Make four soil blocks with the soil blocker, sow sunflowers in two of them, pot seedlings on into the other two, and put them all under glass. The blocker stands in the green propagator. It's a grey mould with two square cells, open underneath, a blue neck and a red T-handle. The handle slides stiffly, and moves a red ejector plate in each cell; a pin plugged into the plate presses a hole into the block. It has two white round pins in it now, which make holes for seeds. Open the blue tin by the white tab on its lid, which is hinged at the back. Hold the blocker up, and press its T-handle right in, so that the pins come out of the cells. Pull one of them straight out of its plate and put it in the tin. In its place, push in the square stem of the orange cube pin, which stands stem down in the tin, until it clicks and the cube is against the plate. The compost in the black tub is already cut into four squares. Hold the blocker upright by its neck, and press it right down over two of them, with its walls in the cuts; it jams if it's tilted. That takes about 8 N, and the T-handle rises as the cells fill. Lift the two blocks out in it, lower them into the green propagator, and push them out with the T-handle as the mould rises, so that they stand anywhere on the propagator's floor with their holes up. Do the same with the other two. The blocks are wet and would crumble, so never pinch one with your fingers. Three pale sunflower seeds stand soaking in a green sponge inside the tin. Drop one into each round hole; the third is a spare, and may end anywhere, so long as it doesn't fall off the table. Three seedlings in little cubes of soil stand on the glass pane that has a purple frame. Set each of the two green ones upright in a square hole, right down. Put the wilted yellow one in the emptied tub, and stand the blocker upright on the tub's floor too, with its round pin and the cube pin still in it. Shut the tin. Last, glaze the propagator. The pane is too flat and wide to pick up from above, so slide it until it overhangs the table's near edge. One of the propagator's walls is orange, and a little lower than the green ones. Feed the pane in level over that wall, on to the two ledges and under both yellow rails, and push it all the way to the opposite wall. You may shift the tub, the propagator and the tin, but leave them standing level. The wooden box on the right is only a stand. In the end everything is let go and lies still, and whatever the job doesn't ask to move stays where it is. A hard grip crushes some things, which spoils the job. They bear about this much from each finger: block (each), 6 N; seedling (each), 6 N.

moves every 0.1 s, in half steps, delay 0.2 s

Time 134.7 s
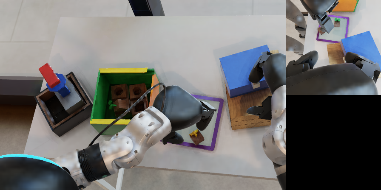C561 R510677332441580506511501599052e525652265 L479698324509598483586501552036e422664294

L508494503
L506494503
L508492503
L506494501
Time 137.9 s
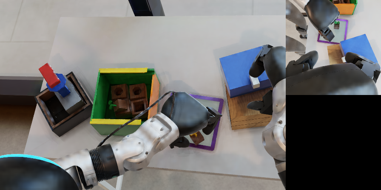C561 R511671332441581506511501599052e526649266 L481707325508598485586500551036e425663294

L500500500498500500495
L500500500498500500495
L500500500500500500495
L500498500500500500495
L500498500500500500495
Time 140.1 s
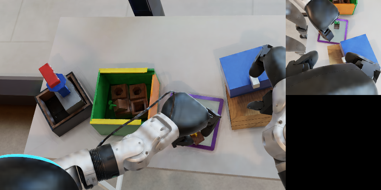C561 R511671332441581506511501599052e526649266 L481707325508598484586501551021e426662294

R500500500500500502481 L480432503500490498500
R500500500500500500492 L462430505502482498500
L454432504503480495500
L444442506503476495500
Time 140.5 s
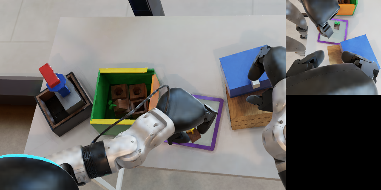C561 R510671332441580506511501599032e526649266 L478699324508598483585502553021e421662296

L436450507501472496500
L431456509501468496500
L427458512501466496500
L425464510501466496500
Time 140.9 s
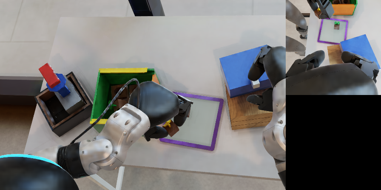C561 R510672332441580506511501599031e526649266 L468690325512598484576502565021e412661296

L429468512503468495500
L429474510504468497500
L421480513504466497500
L429484510502468498500
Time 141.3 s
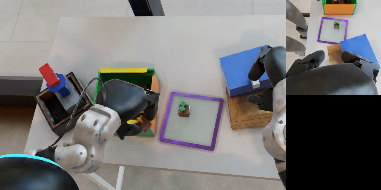C561 R511672332441580506511501599031e526649266 L455685326515598486563501578021e403660295

L427484510501468496500
L423484512504466497500
L425488512504468497500
R473506506499496494500 L429486514504468497500
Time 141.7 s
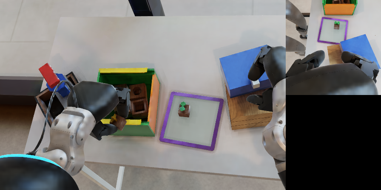C561 R510672332441580506511501599031e526649266 L442683327519598488548501588021e396659292

R443512512498490486500 L425486514504468497500
R427516514498488482500 L423486512504468497500
R427520512497490480500 L425488510502468498500
R427524512495490478500 L423486510502466498500
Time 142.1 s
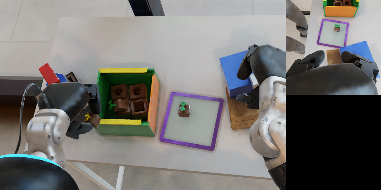C561 R506672334443582504508501600031e525650269 L431681329521597492533500594021e390658289

R431524513495490478500 L423486512502468500500
R431526511495490478500 L421492511502468500500e477500467
R429526512495490478500 L419496511504466499500e481502464
R433524513495490478500 L419498511502466500500
